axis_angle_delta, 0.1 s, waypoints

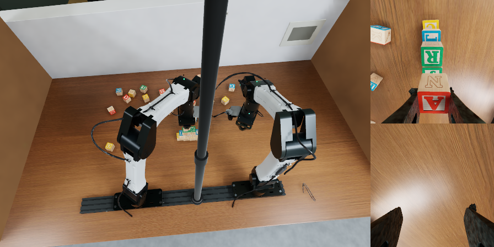R 272 -239 116, -1 -1 -100, 86 -50 -1, 56. L 278 22 142, -3 1 -100, -100 1 3, 29. Camera -172 47 920, 51 -2 -86, -8 -100 -2

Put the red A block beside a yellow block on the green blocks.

right position: -0.1 -0.4 -0.2; rotation: 0.87 0.21 0.44 0.3
left position: 0.2 -0.5 0.7; rotation: -0.25 -0.81 -0.53 1.9; gripper: 1.9
